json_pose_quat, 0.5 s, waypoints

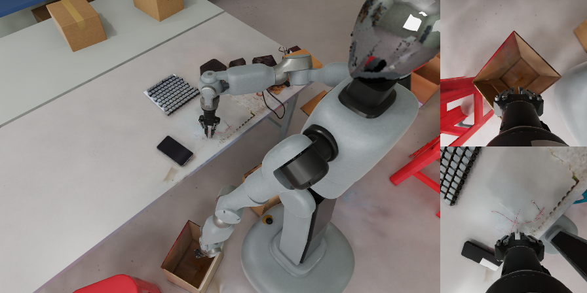R 488 102 15, -6 8 -99, -78 -62 0, 17. L 221 419 -463, 19 14 -97, -40 -90 -20, 16. Camera -152 625 1105, 42 -39 -82, -68 -74 0
{"right": {"position": [0.488, 0.102, 0.015], "rotation": [0.024, -0.899, 0.434, 0.046], "gripper": 0.017}, "left": {"position": [0.221, 0.419, -0.463], "rotation": [0.087, -0.971, 0.211, -0.077], "gripper": 0.016}}

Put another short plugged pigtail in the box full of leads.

{"right": {"position": [0.488, 0.102, 0.010], "rotation": [0.022, -0.899, 0.434, 0.044]}, "left": {"position": [0.221, 0.418, -0.463], "rotation": [0.088, -0.970, 0.212, -0.076], "gripper": 0.017}}
